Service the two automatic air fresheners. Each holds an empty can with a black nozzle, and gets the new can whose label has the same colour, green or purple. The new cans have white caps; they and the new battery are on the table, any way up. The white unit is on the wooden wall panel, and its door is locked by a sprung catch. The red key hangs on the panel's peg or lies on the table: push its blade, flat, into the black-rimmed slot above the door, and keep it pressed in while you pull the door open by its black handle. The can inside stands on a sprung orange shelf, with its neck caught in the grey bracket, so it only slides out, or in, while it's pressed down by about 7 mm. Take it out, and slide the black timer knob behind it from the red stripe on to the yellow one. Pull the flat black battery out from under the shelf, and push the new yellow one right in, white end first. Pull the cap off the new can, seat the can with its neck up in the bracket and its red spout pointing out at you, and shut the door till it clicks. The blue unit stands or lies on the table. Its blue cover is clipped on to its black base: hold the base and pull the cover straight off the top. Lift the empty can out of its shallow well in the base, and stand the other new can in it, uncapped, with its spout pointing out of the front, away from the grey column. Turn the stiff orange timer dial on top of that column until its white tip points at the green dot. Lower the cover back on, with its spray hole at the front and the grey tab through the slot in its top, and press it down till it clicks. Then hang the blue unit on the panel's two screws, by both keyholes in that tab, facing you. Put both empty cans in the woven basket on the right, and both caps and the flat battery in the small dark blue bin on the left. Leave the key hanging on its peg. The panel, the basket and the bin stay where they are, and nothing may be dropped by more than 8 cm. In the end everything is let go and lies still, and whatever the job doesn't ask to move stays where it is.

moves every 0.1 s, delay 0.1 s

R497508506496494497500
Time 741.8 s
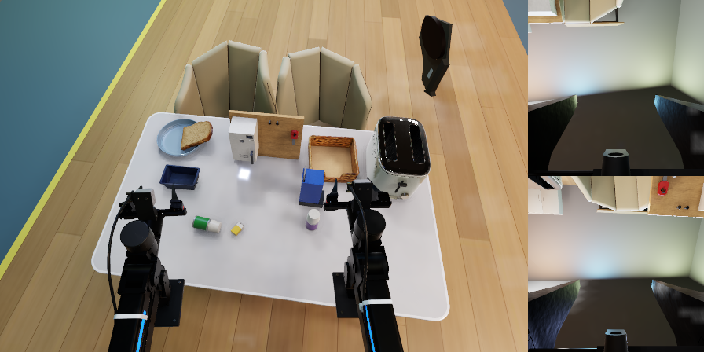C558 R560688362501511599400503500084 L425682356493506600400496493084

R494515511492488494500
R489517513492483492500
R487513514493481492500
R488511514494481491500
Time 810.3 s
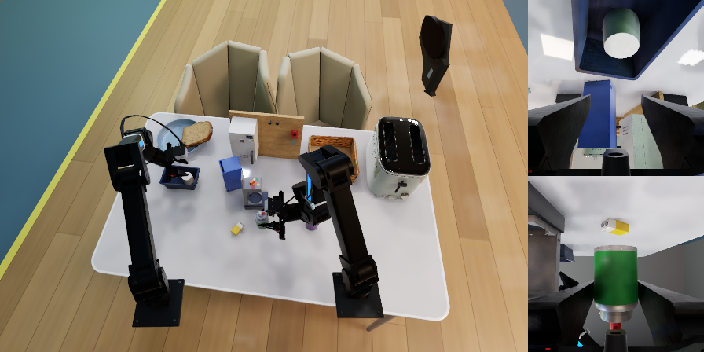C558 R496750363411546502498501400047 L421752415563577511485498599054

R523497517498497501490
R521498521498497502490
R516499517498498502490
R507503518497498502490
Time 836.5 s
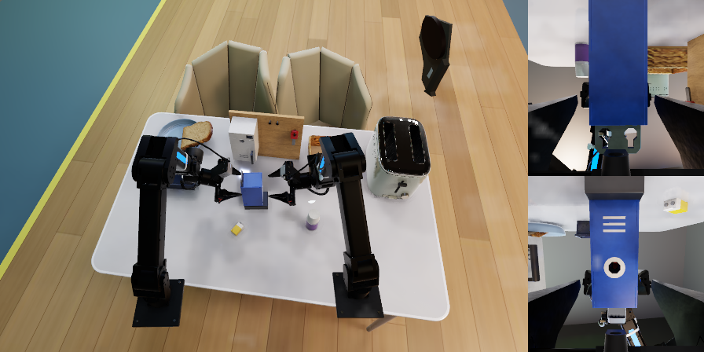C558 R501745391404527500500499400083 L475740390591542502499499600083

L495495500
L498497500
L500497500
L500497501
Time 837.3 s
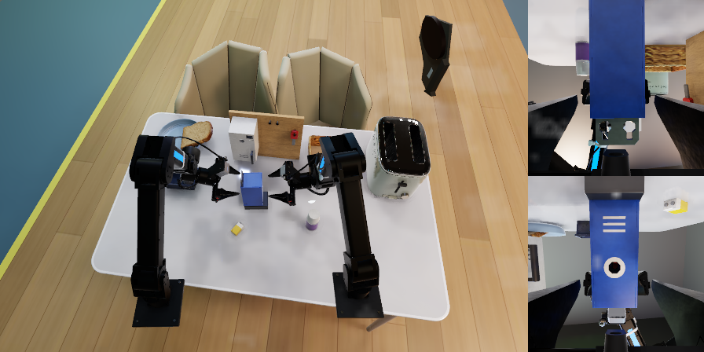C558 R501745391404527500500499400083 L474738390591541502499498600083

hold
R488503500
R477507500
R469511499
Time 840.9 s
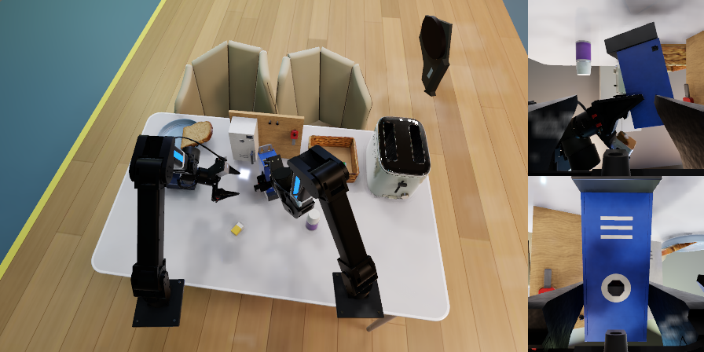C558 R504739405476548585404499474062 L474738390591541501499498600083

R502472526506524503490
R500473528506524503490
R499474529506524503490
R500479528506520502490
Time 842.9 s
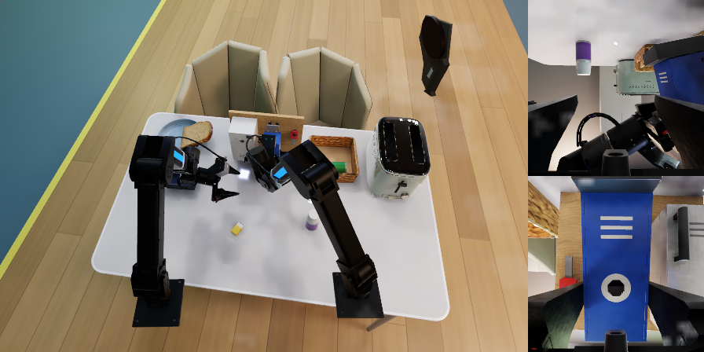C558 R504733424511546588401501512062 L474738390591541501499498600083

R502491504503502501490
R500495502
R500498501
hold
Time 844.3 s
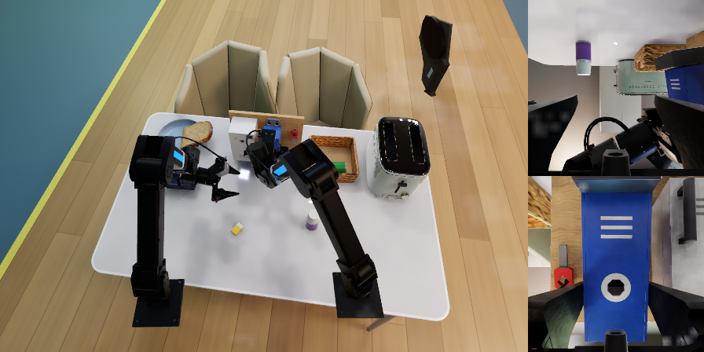C558 R504732428512544589401499514062 L474738390591541501499498600083

R501510502
R499508502
R498508504500499500490
R499509505502499499490
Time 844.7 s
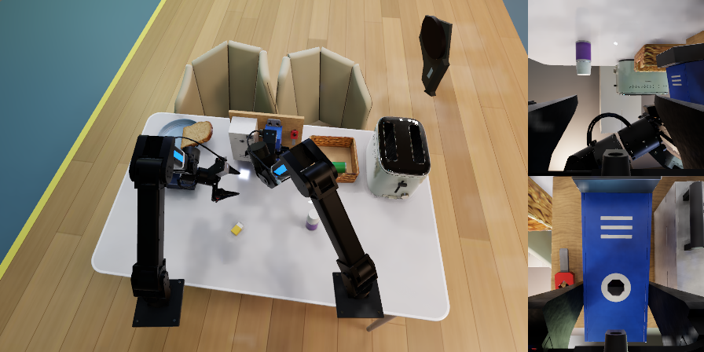C558 R504733429513543589401499514062 L474738390591541501499498600083

R500508505504499499490
R501507505505499499490
R501506504
R500504501
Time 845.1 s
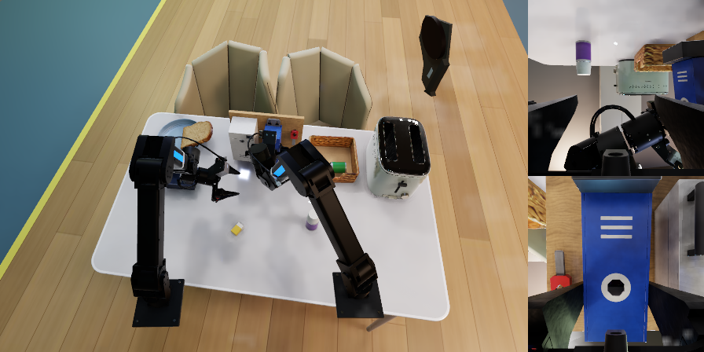C558 R505734431512539591401499514062 L474738390591541501499498600083

R500504500
R499504500
R499504500
R499505499
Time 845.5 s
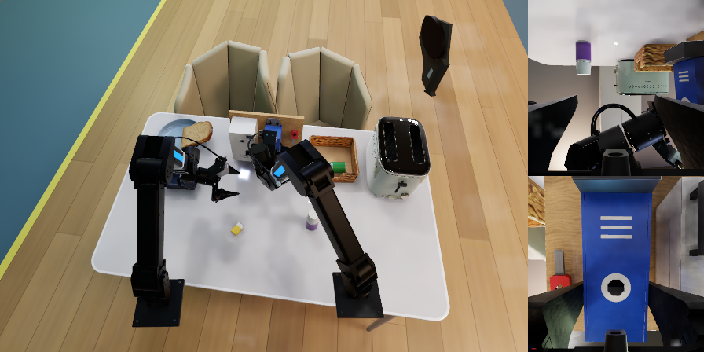C558 R505734431512538592401499514062 L474738390591541501499498600083

R500505499
R500503499
hold
hold
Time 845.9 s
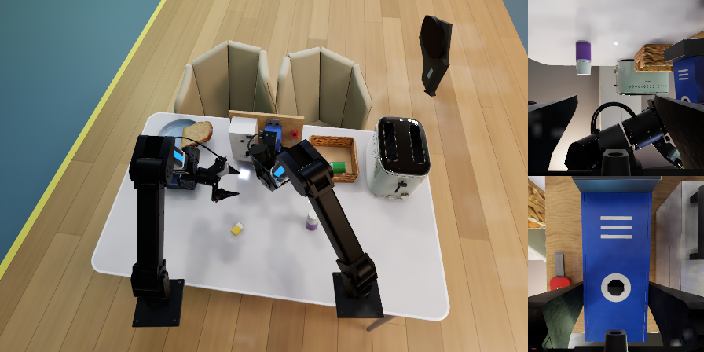C558 R505735431513538592401499514062 L474738390591541501499498600083

R500501500499500500490
R500501501498500500490
R500503501
R500505502500499500490
R500506502
R499507502
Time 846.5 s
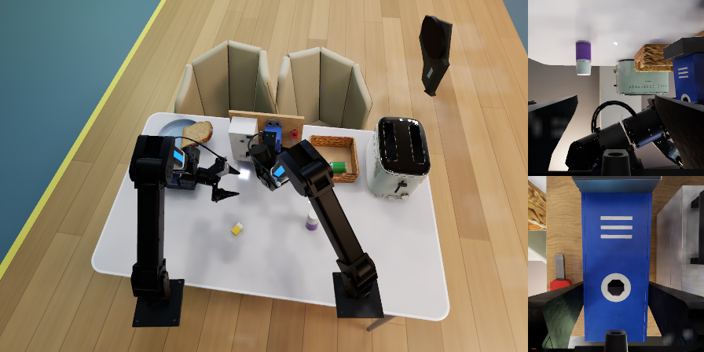C558 R505736431512539591401500514062 L474738390591541501499498600083

R499505502503500500490
R500507501504500500490
R500506500
R500505499
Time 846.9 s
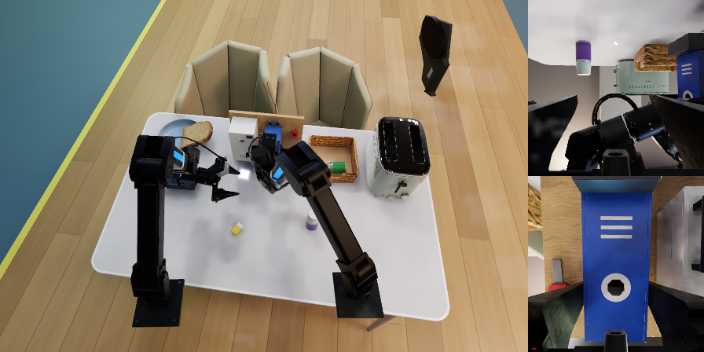C558 R505738432512534593401498514062 L474738390591541501499498600083

R500505498
R500505498
R500504499
R500504499
R500504499
R500504499
R500504499
R500504499
R500504498
R500503499
R500503499
R500503499
R500503499
R500503499
R500503499
R500503499
R500502499
R500502499
R500502499
R500502499
R500502499
R500502499
hold
R499501499499500499517
R500501499499500499517
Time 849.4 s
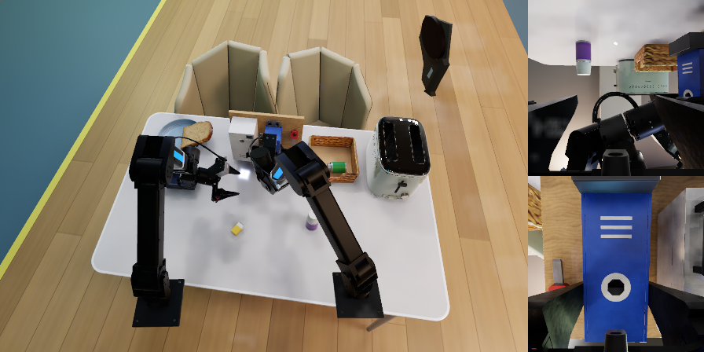C558 R505738432512535593401499513064 L474738390591541501499498600083

R501500500500500500514
R501493503503501501500
R500493503503501501500
R500495502
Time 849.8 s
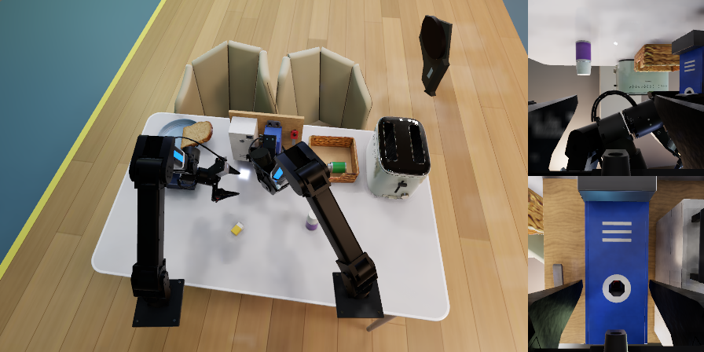C558 R505739432511536593401500512077 L474738390591541501499498600083

R501496501
R498492487
R496488473500500499500
R494487473
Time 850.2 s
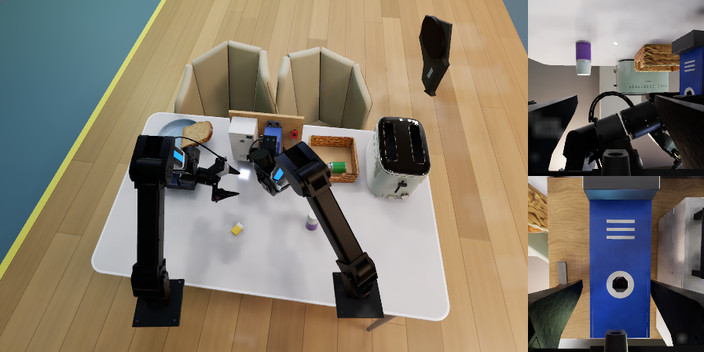C558 R505738427513536593401501513077 L474738390591541501499498600083

R487484477499498494490
R484484477497496488490
R486485481496493482484
R487489485495491480489
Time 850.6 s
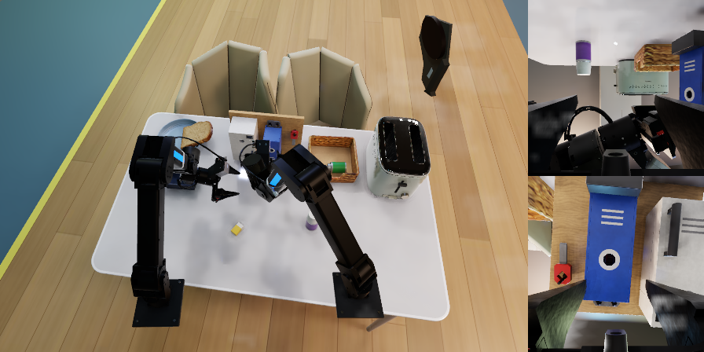C558 R498731419511536593401513507064 L474738390591541501499498600083

R495493491495490480489
R502494496496490480493
R503496499496488480500
R503496500496487481500
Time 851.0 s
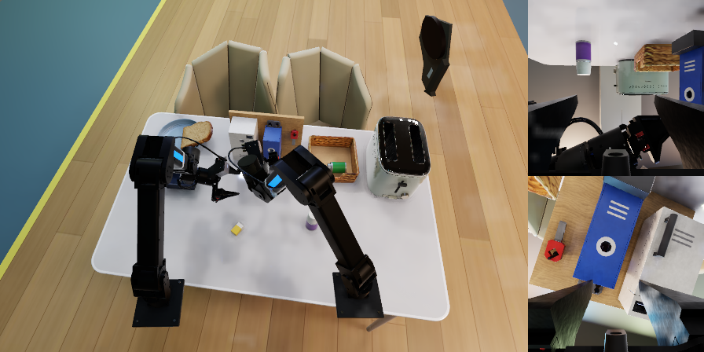C558 R498729417509539592407537493053 L474738390591541501499498600083

R503496501496486482500
R502496501497486482500
R503496501497486481500
R503496501497486481500
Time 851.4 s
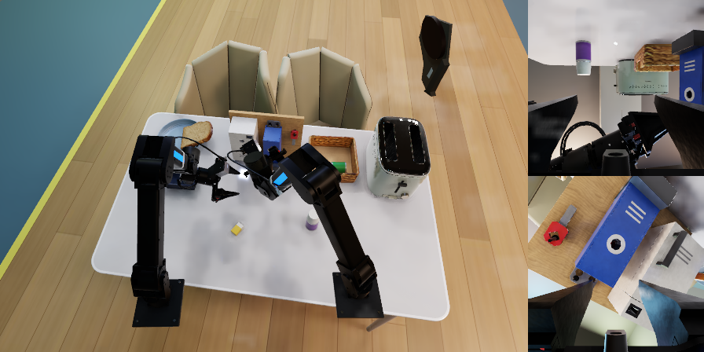C558 R500727417504542591419554479053 L474738390591541501499498600083

R504496502496486482500
R504497502496486482500
R504498502496486482500
R504498501497486482500
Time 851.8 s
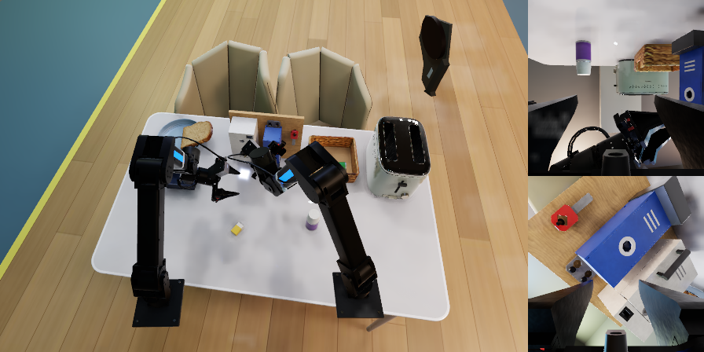C558 R502726419499546589441571462053 L474738390591541501499498600083

R505497502497486482500
R505497502496485482500
R505497502496485482500
R504497502497485482500
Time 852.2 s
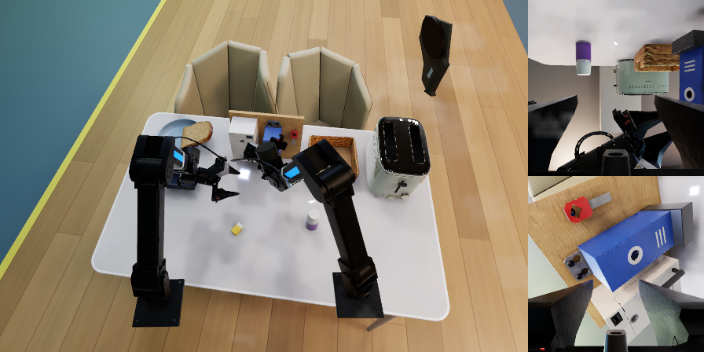C558 R506725420495551586466580450053 L474738390591541501499498600083

R503497503497485483500
R503496503497486483500
R504496503497486483500
R505496503496485482500
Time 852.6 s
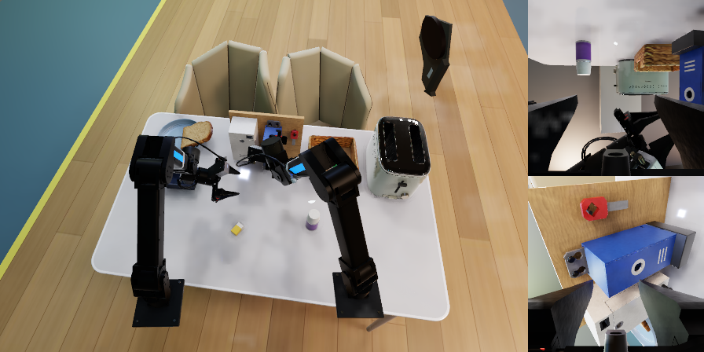C558 R508724421494556583493582444053 L474738390591541501499498600083

R505496503496485482495
R505496503496485483495
R504497502496485483500
R505497503496485483500
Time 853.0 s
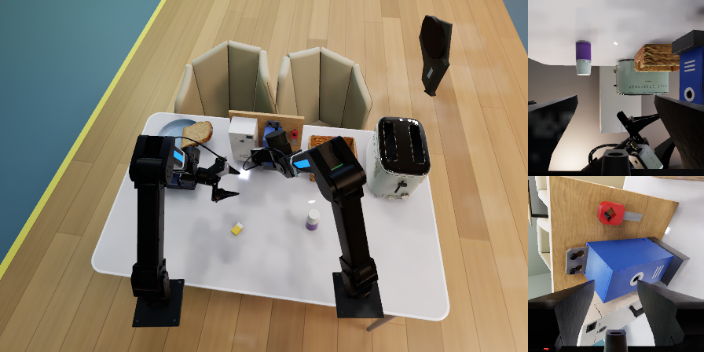C558 R511723423493562578522578441048 L474738390591541501499498600083

R505497503497485483500
R506497502496485483500
R505497502496485483500
R505497502496485483500
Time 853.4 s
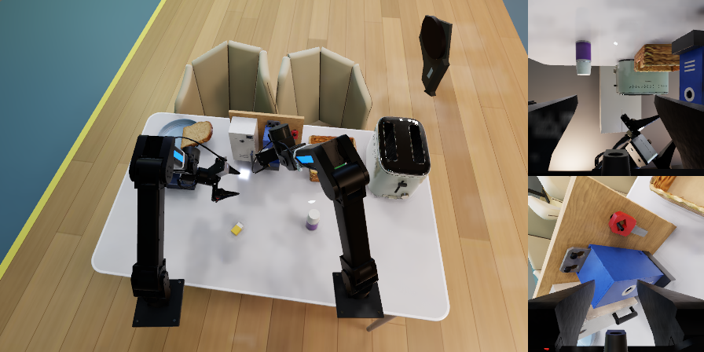C558 R514722425495567574548567443048 L474738390591541501499498600083

R506498502496485483500
R506498502496486483500
R506498502496486482500
R506500502495485482500
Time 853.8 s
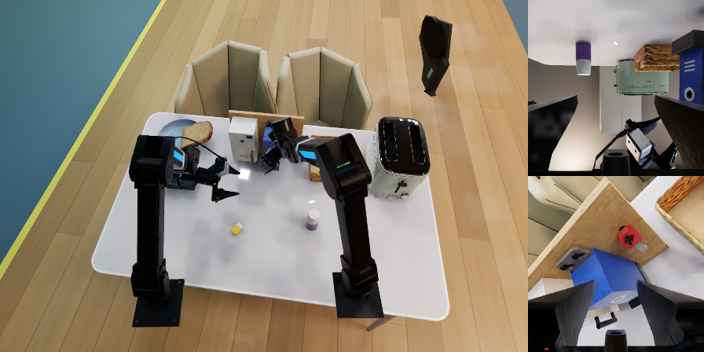C558 R516720427497570571570552451048 L474738390591541501499498600083

R508502502495486482500
R509502501495486482500
R509502501495486482500
R509501502495486482500
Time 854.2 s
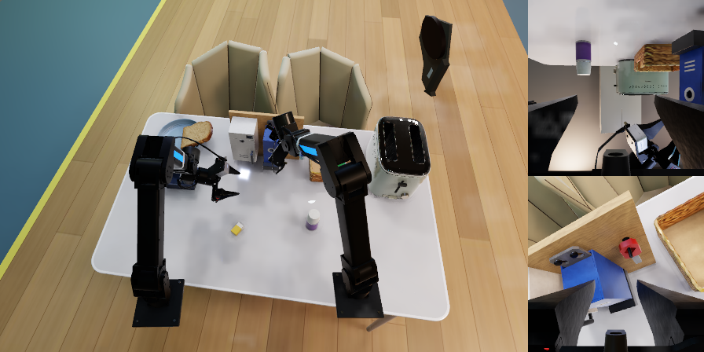C558 R519719428501574568587532463048 L474738390591541501499498600083

R506502500496491488500
R505502499497492489500
R506501500497491488500
R506501501497491488500
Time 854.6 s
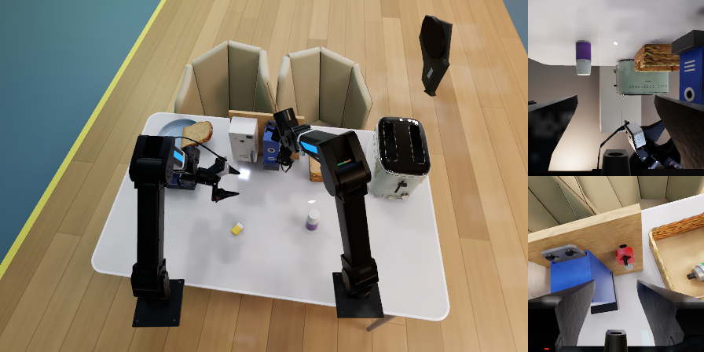C558 R521719429505575566595517473048 L474738390591541501499498600083

R507501501496491488500
R507502501496490487500
R506502500496491488500
R504502499497495493500
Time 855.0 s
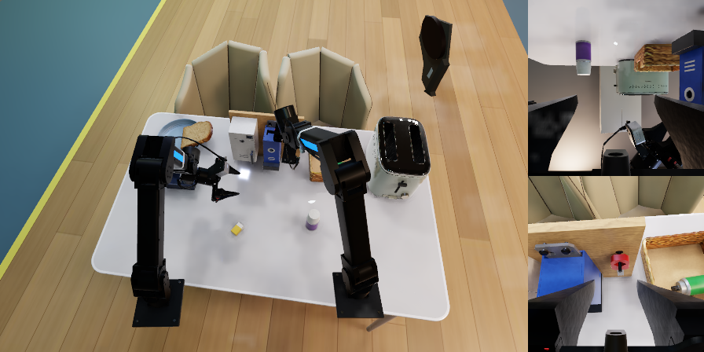C558 R523718431509576564599502484048 L474738390591541501499498600083

R502502498498498497500
R501502498
R501502498
R501502498
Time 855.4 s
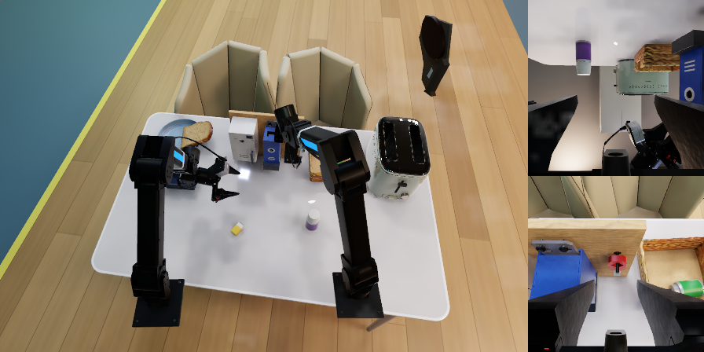C558 R524718430510576564599499486048 L474738390591541501499498600083

R501502498
R500502498
hold
hold
hold
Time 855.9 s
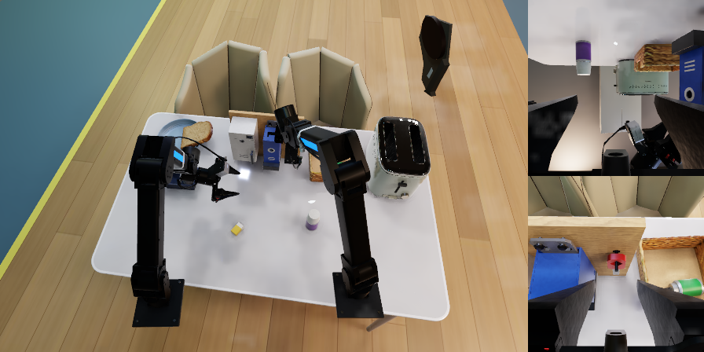C558 R524719430510577563599499486048 L474738390591541501499498600083

R501507506
R501515512
R502519515
R501517516
R500515517
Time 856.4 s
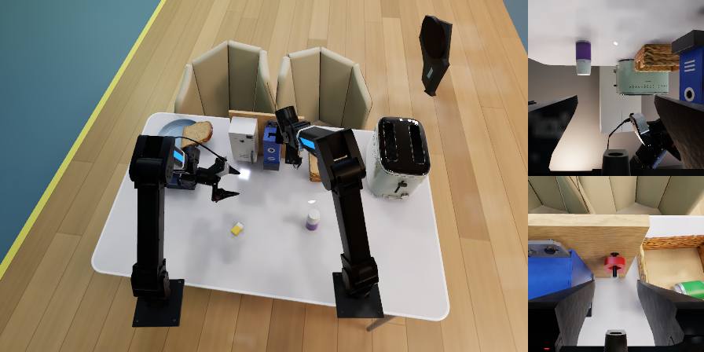C558 R525725435511577563599498485048 L474738390591541501499498600083

R500516517
R499511511
R499506506
R498501504500499501460
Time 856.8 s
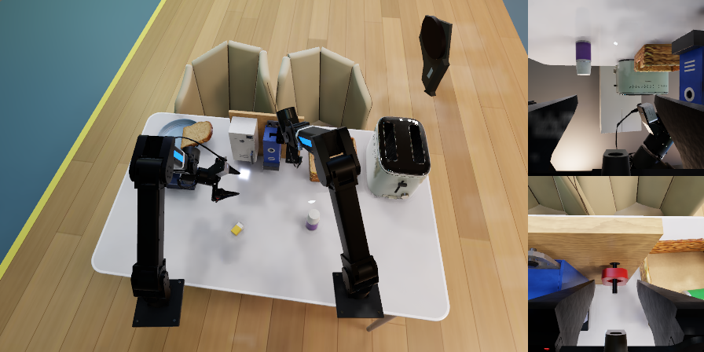C558 R525730439511577563599498485048 L474738390591541501499498600083

R499500503500499501460
R499500501500500500467
R498501499500500500473
R499501499500500500473
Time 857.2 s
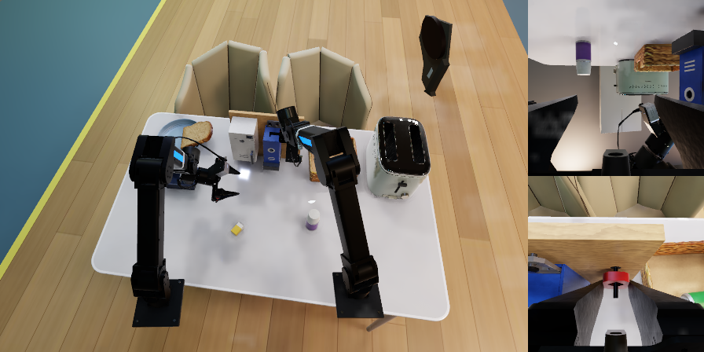C558 R526730440510577563599498486028 L474738390591541501499498600083

R500500500500500500473
R500498499
R499495498
R499494490
R498492482
R497492478500501501490
R498492478500502502490
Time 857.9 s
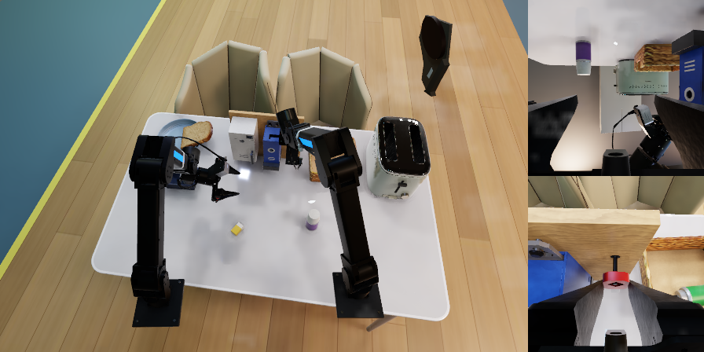C558 R525729433510578562599498486028 L474738390591541501499498600083

R498493481499506505490
R499494483498509508490
R500495483495512510490
R499497482493513513490
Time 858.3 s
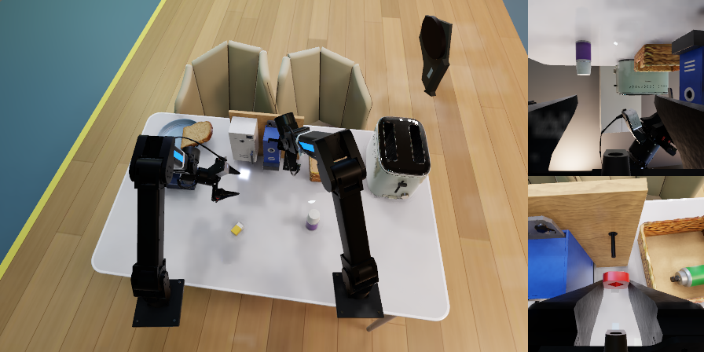C558 R524728427510580559598503479028 L474738390591541501499498600083

R496497484493514515490
R493496487493515516490
R493496489492515515490
R492495490492515515490
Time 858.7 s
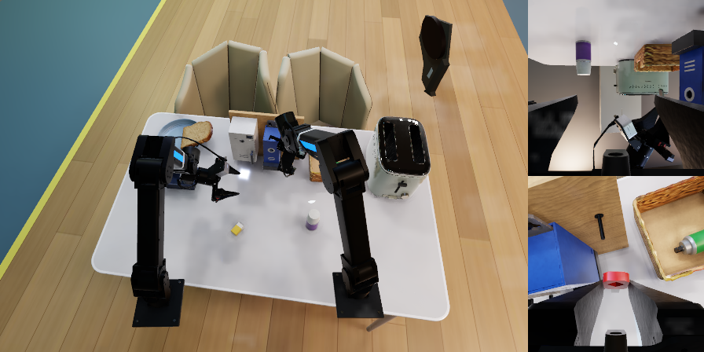C558 R523727422506586550591516461028 L474738390591541501499498600083

R492495491492515516490
R492495491492515516490
R492495491492515516490
R491495491492515516490
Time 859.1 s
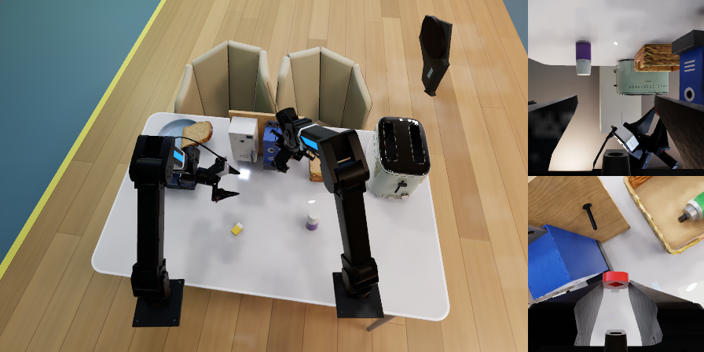C558 R521727419499591541578526443028 L474738390591541501499498600083

R490495492492516516490
R490494492492516516490
R490494492492515516490
R490494492492515516490
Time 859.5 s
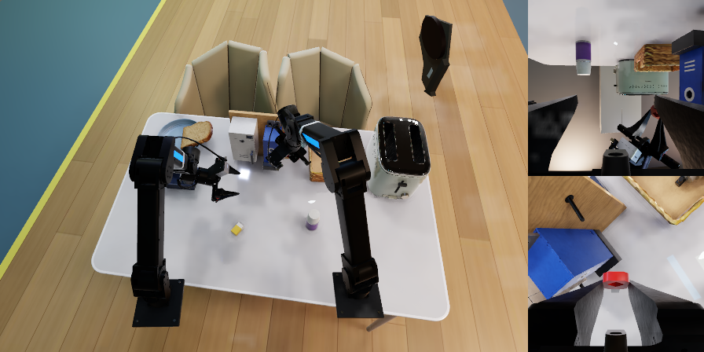C558 R519726416490594533560532427028 L474738390591541501499498600083

R489493493492515516490
R488492493492515517490
R488491493492515517490
R489492493492515516490
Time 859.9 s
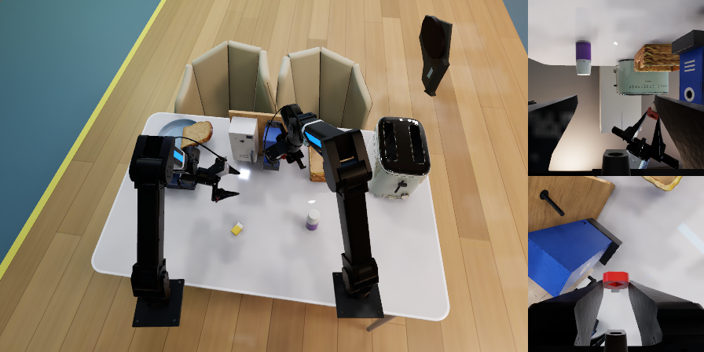C558 R516725413478594527536533413028 L474738390591541501499498600083

R489493492492515516490
R489493492491515517490
R488492494492515517490
R488491495492515517490
